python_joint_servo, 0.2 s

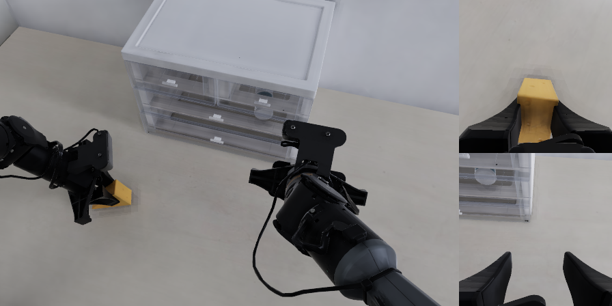R joints 33 93 -60 -43 36 68, 361 -108 162, 65 1 -76, 4 -100 2, 54. L joints 4 100 -41 -46 37 109, 296 237 41, 19 -41 -89, -89 -45 1, 25. Camera 33 -78 692, 53 16 -83, 28 -96 0
right.servo_j([0.573, 1.618, -1.046, -0.758, 0.626, 1.178])
right.gripper.move(0.054)
left.servo_j([0.066, 1.741, -0.723, -0.809, 0.647, 1.901])
left.gripper.move(0.025)

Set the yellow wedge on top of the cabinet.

right.servo_j([0.636, 1.759, -1.136, -0.831, 0.619, 1.300])
left.servo_j([0.054, 1.631, -0.816, -0.676, 0.781, 1.681])
left.gripper.move(0.020)
